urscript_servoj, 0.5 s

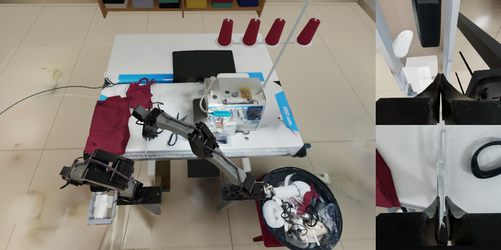R joints 56 149 135 -56 2 59, 296 229 28, 22 26 -94, -3 -96 -27, 9. L joints 76 82 36 -49 10 76, 36 410 8, 14 -14 -98, -1 -99 14, 0. Camera -179 42 971, 51 -3 -86, -4 -100 2
servoj([0.9730, 2.5948, 2.3490, -0.9841, 0.0318, 1.0253]) # right
rq_move(229) # right
servoj([1.3233, 1.4363, 0.6270, -0.8621, 0.1679, 1.3244]) # left
rq_move(255) # left

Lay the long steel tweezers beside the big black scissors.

servoj([0.9740, 2.6006, 2.3030, -0.9359, 0.0145, 0.9979]) # right
rq_move(255) # right
servoj([1.3233, 1.4363, 0.6260, -0.8621, 0.1679, 1.3244]) # left
